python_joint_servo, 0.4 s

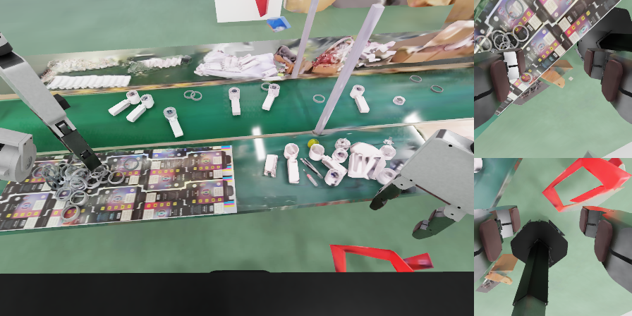R joints 151 -52 57 107 -102 132 99, 289 -436 177, -6 2 -100, -72 -69 3, 101. L joints -148 -73 113 -105 -71 148 -24, 432 433 283, -11 -4 -99, -64 -76 10, 102. Torso joints 314. Base. Head 0 55. Camera 63 2 788, 58 1 -82, 0 -100 -1
right.servo_j([2.635, -0.915, 0.987, 1.864, -1.773, 2.299, 1.727])
right.gripper.move(0.101)
left.servo_j([-2.589, -1.273, 1.971, -1.838, -1.238, 2.579, -0.411])
left.gripper.move(0.102)
torso.move(0.314)
base.move(0.000, 0.000, 0.000)
head.move(0.000, 0.957)

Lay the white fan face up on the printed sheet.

base.move(0.020, 0.000, -0.009)
